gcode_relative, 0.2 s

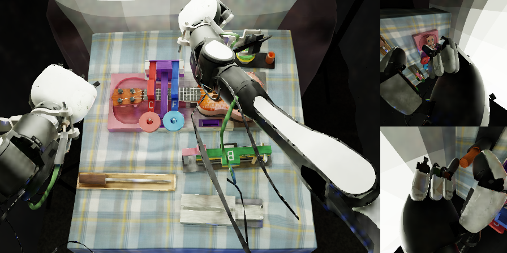R 642 -43 77, 4 -3 -100, -96 -27 -3, 30, tips 41 103 70, 45 51 82, 26 79 3, 39 82 -12, 57 74 -22. L 408 239 174, -9 2 -100, 96 -25 -9, 38, tips 22 -105 82, 24 -45 87, 19 -76 14, 35 -76 4, 52 -75 -7. Camera 151 -9 869, 34 3 -94, 1 -100 -3

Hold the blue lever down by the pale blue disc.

T1 G91 G1 X-4.0 Y-2.0 Z13.6 A0.0 B0.3 C0.0 S36.6
T2 G91 G1 X0.0 Y0.0 Z0.0 A0.0 B0.0 C0.0 S43.6
